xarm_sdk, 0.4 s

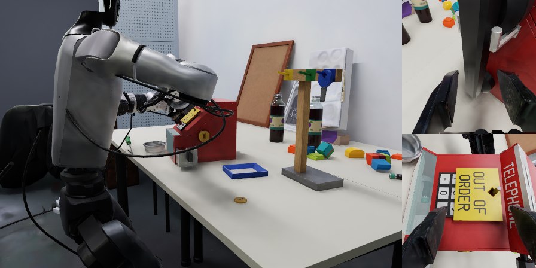R 268 51 141, 55 65 -52, 76 -12 64, 73. L 371 172 91, 52 -79 -33, -83 -56 2, 43. Camera -95 -803 259, 42 89 -19, 91 -42 -1
right.set_servo_cartesian([268.5, 51.1, 141.1, 129.4, -34.2, 115.4])
right.set_gripper_position(751)
left.set_servo_cartesian([371.3, 172.0, 90.9, 177.2, -70.5, -53.6])
left.set_gripper_position(447)

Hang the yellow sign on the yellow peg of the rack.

right.set_servo_cartesian([273.5, 59.4, 136.0, 129.2, -34.5, 115.8])
right.set_gripper_position(747)
left.set_servo_cartesian([377.3, 163.0, 86.0, 177.4, -70.6, -53.7])
left.set_gripper_position(442)
